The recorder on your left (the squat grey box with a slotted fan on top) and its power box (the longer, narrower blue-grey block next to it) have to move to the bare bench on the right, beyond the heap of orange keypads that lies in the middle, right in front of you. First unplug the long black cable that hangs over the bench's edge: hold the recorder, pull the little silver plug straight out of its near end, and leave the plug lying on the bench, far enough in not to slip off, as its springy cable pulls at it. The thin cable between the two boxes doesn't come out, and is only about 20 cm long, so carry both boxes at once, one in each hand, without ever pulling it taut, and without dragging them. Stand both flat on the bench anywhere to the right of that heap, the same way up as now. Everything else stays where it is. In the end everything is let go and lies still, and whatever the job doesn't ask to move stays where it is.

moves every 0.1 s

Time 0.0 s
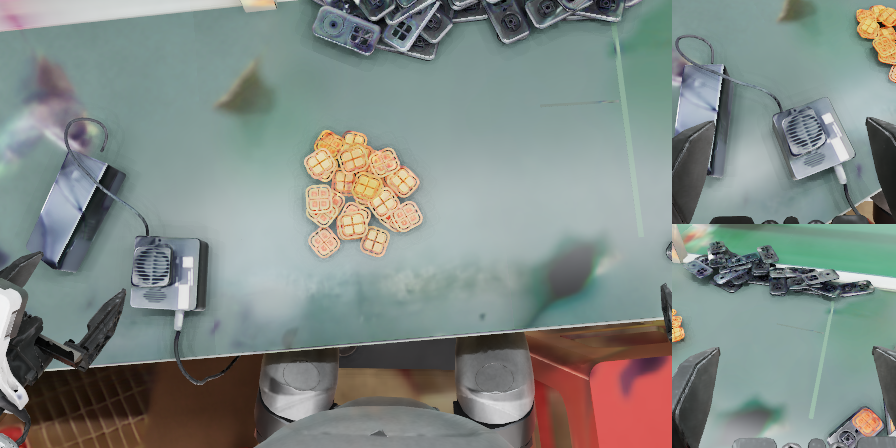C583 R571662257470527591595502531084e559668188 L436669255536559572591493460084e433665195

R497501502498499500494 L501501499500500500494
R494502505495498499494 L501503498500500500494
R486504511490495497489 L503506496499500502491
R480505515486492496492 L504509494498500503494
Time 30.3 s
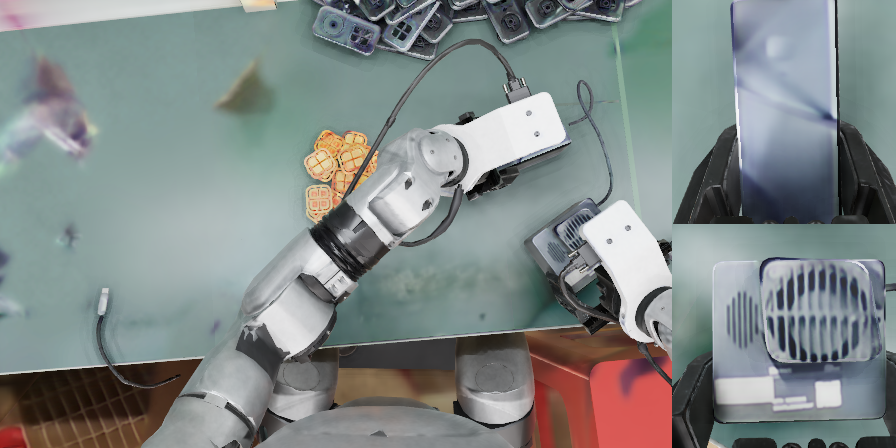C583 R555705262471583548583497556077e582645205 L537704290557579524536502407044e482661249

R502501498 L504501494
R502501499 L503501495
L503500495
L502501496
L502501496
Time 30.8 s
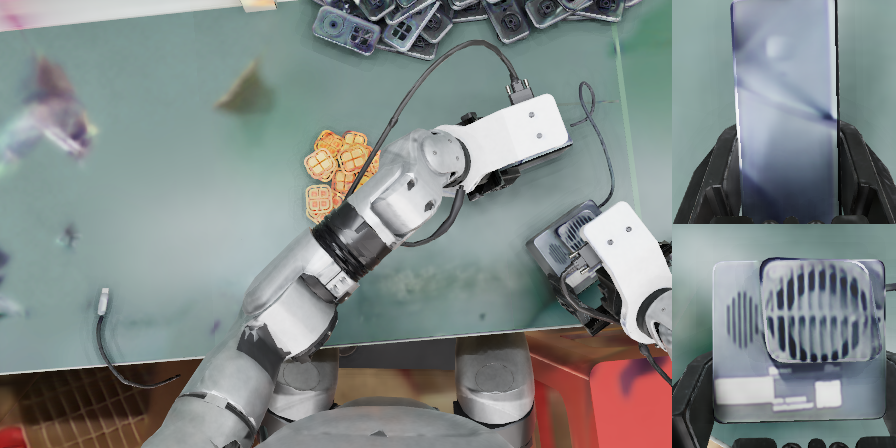C583 R555705262471583548583497556077e582645205 L537704290557579524535502407044e482661249

L502501496
R500501500 L502500496499501500527
R500503500 L502500497499501500527
R500503500 L502499497499500500523
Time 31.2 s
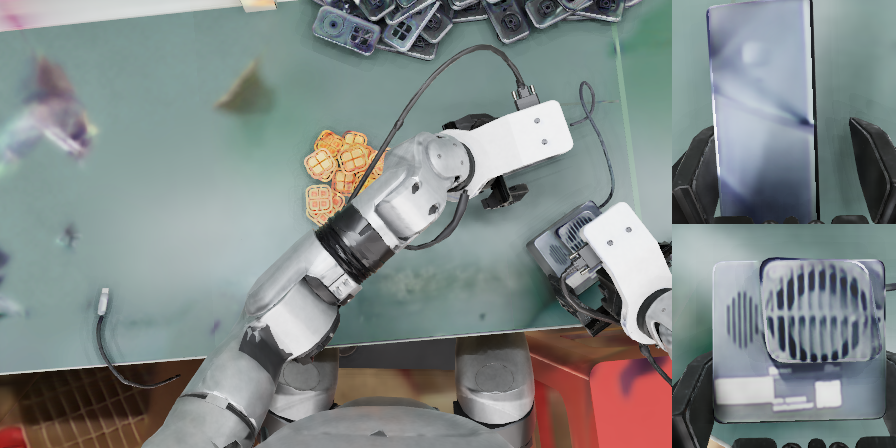C583 R555705262471583547583497556077e582645205 L538704288558579521533501406066e482661248

R499502500 L498498503500498500505
R499502500500501501514 L496497504
R499502500500501501508 L497495504
R500500500500501501507 L494491504
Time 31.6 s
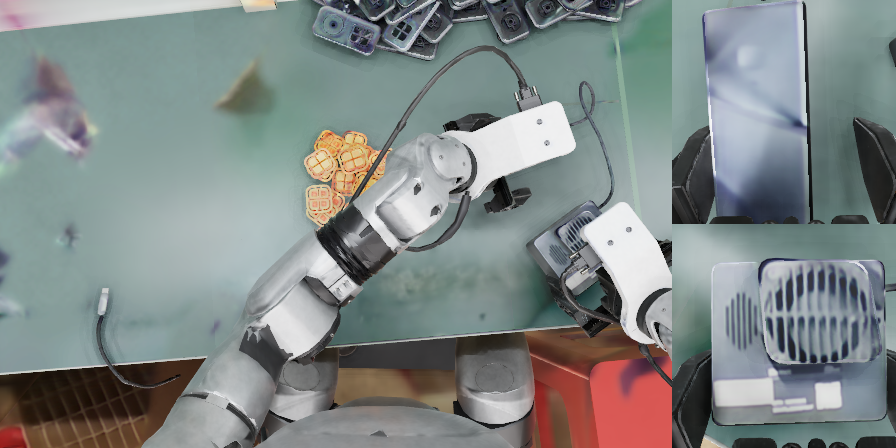C583 R555705262471583548583497556083e582645205 L538703287558579521533500406070e482661248

R500498500 L492488504
R501492498 L491483502
R502486496 L489481500
R503479493 L488479500
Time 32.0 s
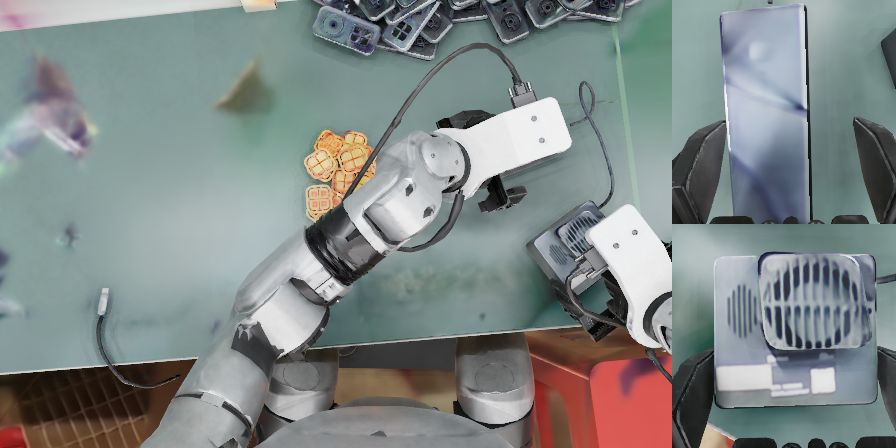C583 R557703261472584547583497556084e582641204 L536698287558579521534501406070e480661249

R503474493 L487479500
R503471495 L488480500
R502470498 L488480502
R501476499 L491483503
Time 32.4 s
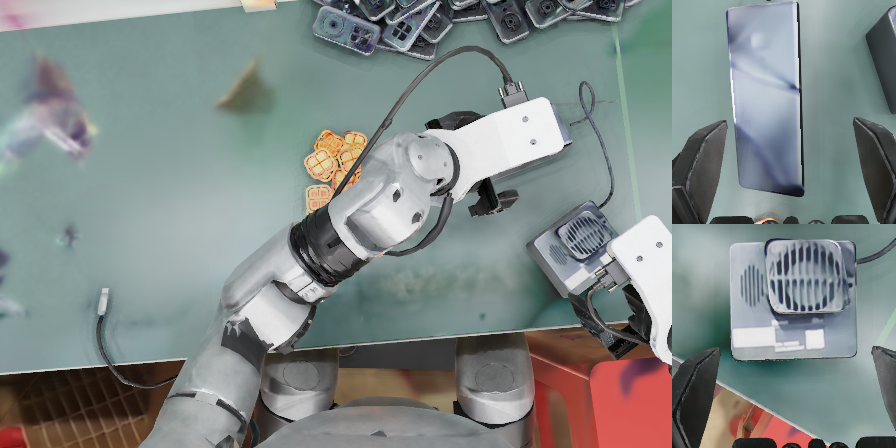C583 R559696257473584546583497555084e583633201 L533693285558579520533500406070e477661250

R500480502503500501500 L493487504
R499487504 L494492505
R499493503 L495494506
R500498501 L496495507
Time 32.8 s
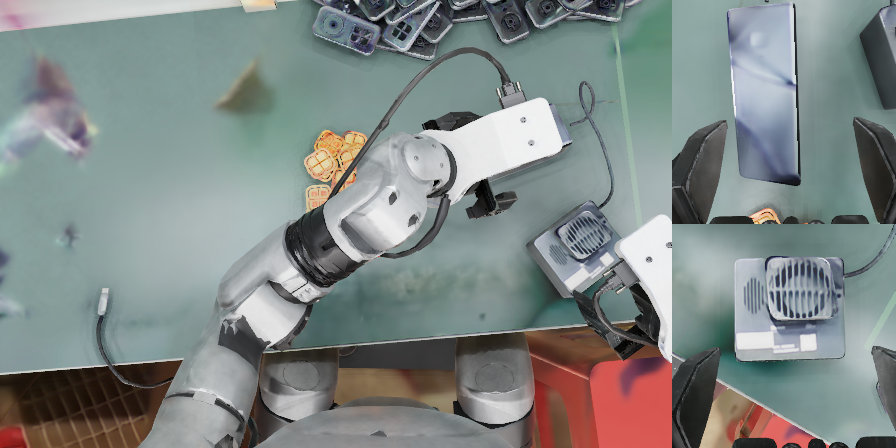C583 R559691258472583548583496556084e583630200 L532691284558579520533500406070e477661251

L496496507
L496496507
L496497507
L497497505
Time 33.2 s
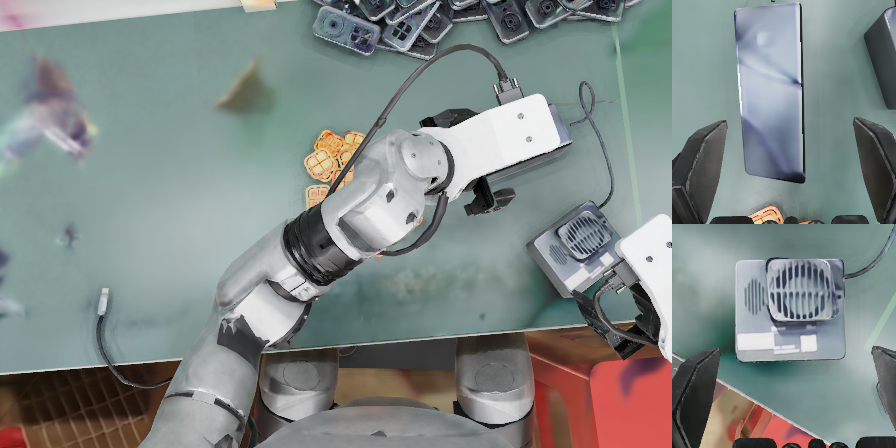C583 R559691258472583548583496556084e583630200 L532690285558579521534500406070e476660251

L498498504
L499499502
hold
hold
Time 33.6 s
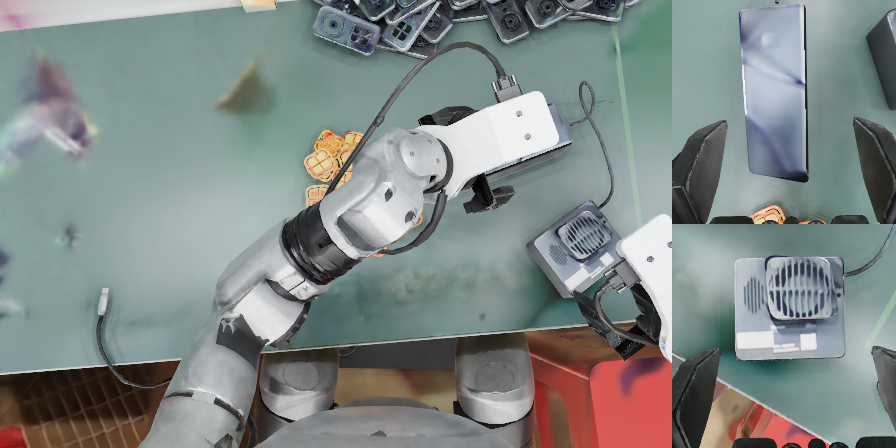C583 R559691258472583548583496555084e583630200 L532690285558579521535500406070e476660251

hold
hold
hold
hold
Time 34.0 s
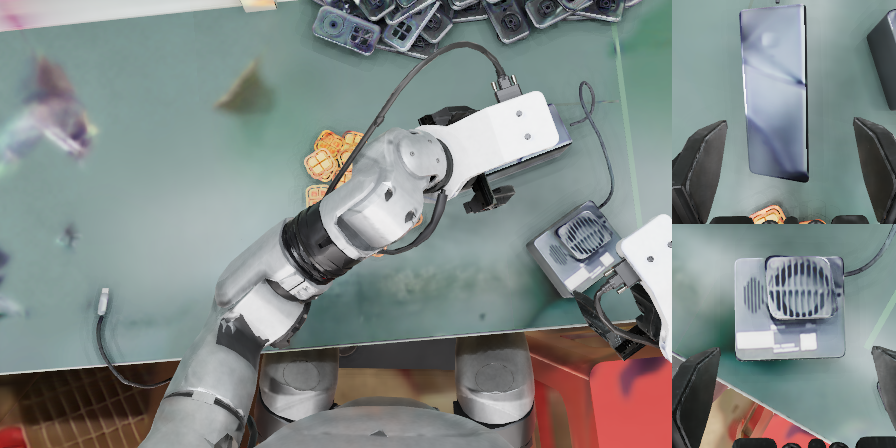C583 R559691258472583548583496555084e583630200 L532690285558579522535500406070e476660251

hold
hold
hold
hold
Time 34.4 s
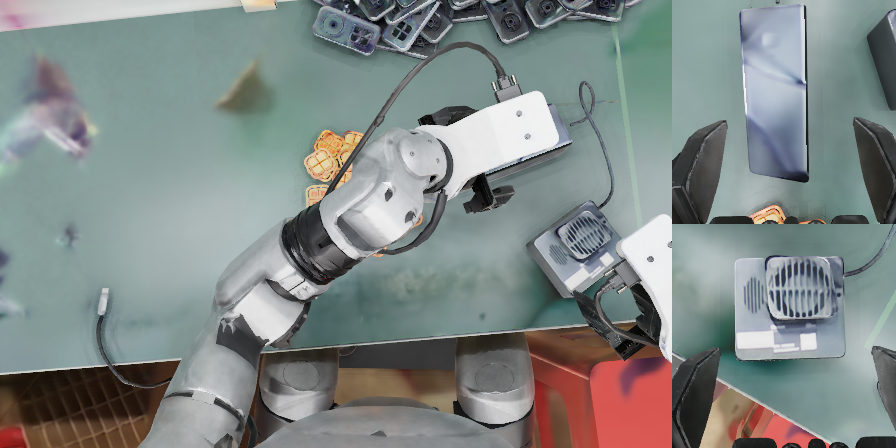C583 R559691258472583548583496555084e583630200 L532690286558579522535500406070e476660251

hold
hold
hold
hold
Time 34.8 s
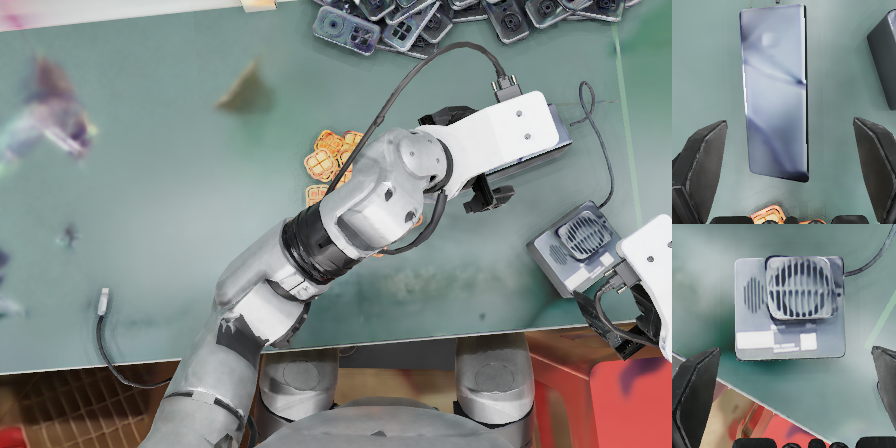C583 R559691258472583548583496555084e583630200 L532690286558579522535500406070e476660251

done
